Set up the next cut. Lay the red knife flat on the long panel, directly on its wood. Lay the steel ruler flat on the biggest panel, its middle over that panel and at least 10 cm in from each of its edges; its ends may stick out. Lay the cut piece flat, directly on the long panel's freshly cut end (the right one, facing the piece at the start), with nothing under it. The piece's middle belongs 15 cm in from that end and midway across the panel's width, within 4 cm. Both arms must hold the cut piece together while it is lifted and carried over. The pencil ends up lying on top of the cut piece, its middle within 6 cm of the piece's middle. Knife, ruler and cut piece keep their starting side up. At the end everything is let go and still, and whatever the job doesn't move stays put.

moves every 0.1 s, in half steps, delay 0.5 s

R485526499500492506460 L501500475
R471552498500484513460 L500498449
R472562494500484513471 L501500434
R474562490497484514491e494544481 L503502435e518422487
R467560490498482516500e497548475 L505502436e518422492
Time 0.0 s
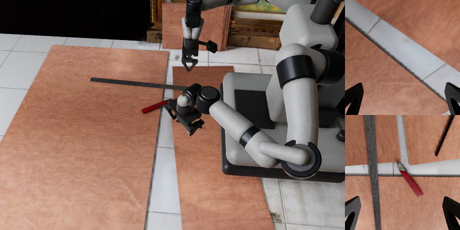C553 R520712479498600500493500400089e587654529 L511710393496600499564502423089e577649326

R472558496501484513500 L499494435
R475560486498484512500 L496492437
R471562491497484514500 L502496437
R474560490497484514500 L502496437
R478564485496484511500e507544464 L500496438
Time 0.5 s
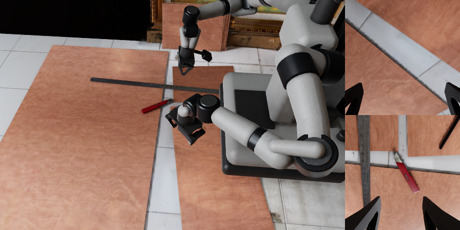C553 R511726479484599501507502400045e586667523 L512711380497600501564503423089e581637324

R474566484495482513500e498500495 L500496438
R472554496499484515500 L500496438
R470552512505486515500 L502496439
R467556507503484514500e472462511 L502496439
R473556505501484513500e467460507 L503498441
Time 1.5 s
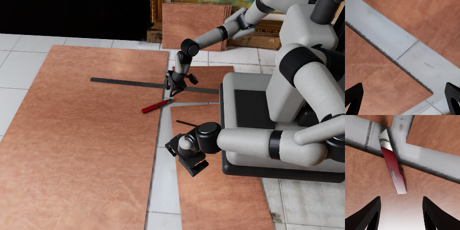C553 R497758473461592490535505407045e581677513 L511710351495600500564503423089e587619323

R489494496 L501498468
Re482476496 L502498467
Re479472494 L501498475
R493494506 L501498481
R488490504 L503498482
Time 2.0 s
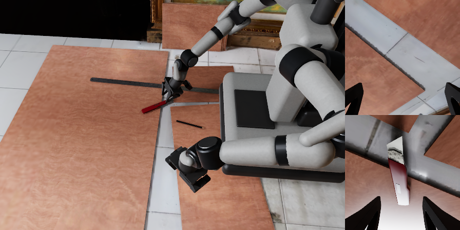C553 R491767476453588488543511410045e572669511 L512710341495600501564503423089e587616324

L500496483
R504502500e480472490 L501498481
R504502500e476468489 L501498481
R493496506 L502498488
R490492505 L502498494
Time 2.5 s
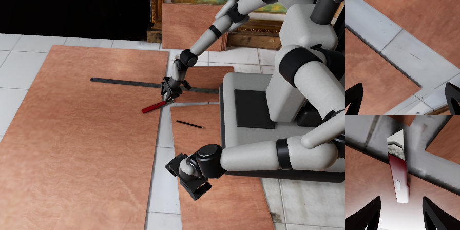C553 R490766476453587488543511411045e569665510 L512711336495600500564503423089e587616324

L501498496
R506504500 L501496496
R506506502 L501498496
R501502503 L501498496
hold
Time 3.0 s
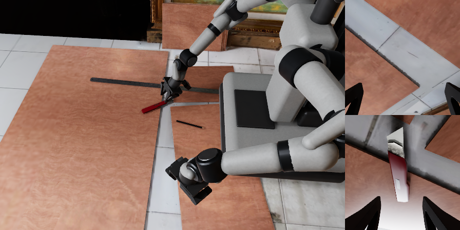C553 R490766475453587488544511411045e567663509 L512711333495600500564503423089e587616324

hold
hold
hold
hold
hold
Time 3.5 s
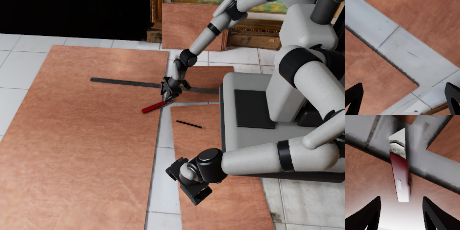C553 R490766475453587488544511411045e567662509 L512710333495600500564503423089e588616324

R490520498500500500491
R482534497500500500491
R483536489498500499494
R487528484e474508456
R490518488e474496462
R488510493
R484506492
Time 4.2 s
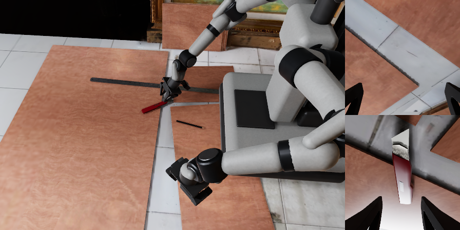C553 R489769476453588489543512411039e566663507 L512710332495600500564503423089e588616324

R489510489
R495512492e483500466
R497514492e483498461
R494506493
R489500489
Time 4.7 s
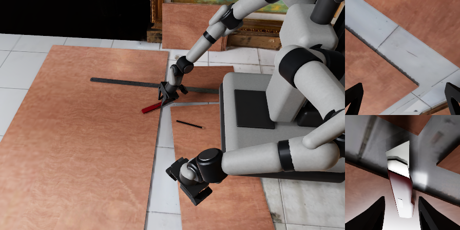C553 R486775475453588489543512410036e561666498 L512710332495600500564503423089e588616324

R492504493
R494504498498500499476e490500475
R502504494498500499476e494498483
R503502493498498499487
R502502494500498500488
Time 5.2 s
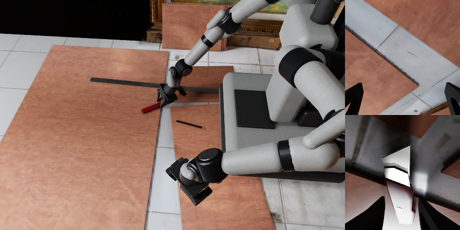C553 R485778475453588489543512410036e558666491 L512710332495600500564503423089e588616324

R502502494500498500488
R503502497
hold
hold
hold
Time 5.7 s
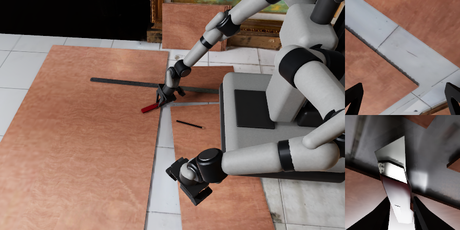C553 R483778474453587489543512410025e557666489 L512710332495600500564503423089e588616324

R506488500
R510474502
R513446482500490500490
R513424471502480501490
R516444453502480501490
R517474449501486503490
R528496442502488501490
R523500457501492498490
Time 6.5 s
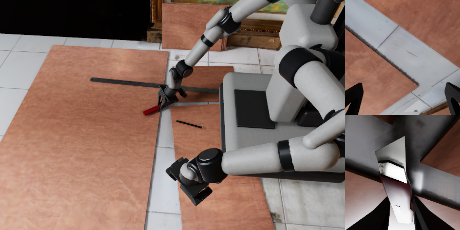C553 R487775470454587486546510412025e558664492 L512710332495600500564503423089e588616324

R516498459501492498490
R519496443500488500490
R526496424500484500490
R517494444499488502490
R513494449499490502490
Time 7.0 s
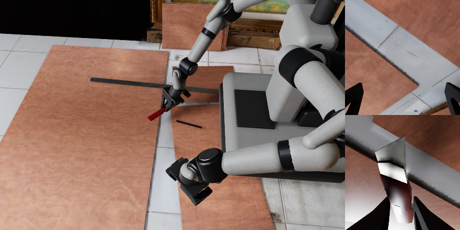C553 R493767457456587479559511420025e558656497 L512710332495600500564503423089e588616324

R518496447502488501490e488494476
R526496431502484501490e486494469
R514492441497490501490
R510490446497492501490
R517496444499488502490
